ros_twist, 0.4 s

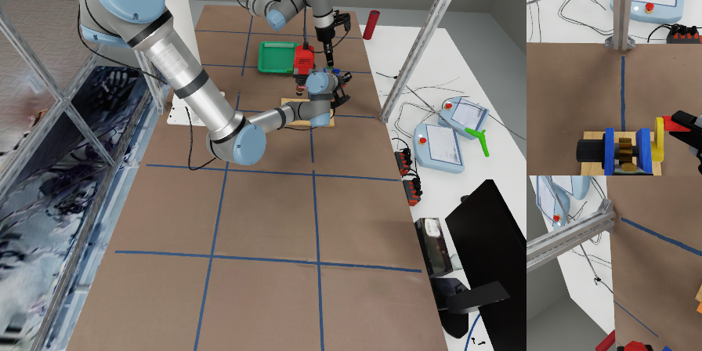R 708 -60 247, 50 70 -50, -71 0 -71, 19. L 646 9 310, 34 0 -94, 0 -100 0, 35. Camera 410 -1103 1005, -3 57 -82, 100 6 1

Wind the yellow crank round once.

right_twist: {linear: {x: -0.030, y: -0.002, z: 0.036}, angular: {x: 0.00, y: 0.00, z: 0.00}}
right_gripper: {position: 0.000}
left_twist: {linear: {x: 0.000, y: 0.000, z: 0.000}, angular: {x: 0.00, y: 0.00, z: 0.00}}
left_gripper: {position: 0.000}
